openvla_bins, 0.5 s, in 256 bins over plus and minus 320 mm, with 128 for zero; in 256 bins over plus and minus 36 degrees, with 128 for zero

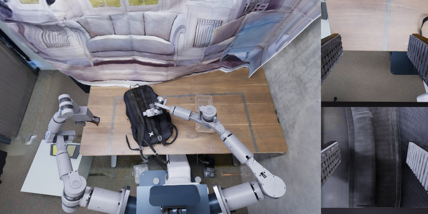R -62 35 1345, -12 3 99, 96 -24 13, 69. L -413 102 1099, 2 43 90, 100 -3 0, 67. Camera 1322, -1 -42 -91

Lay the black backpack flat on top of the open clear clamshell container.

128 129 129 128 128 128 221 128 128 128 128 128 128 221
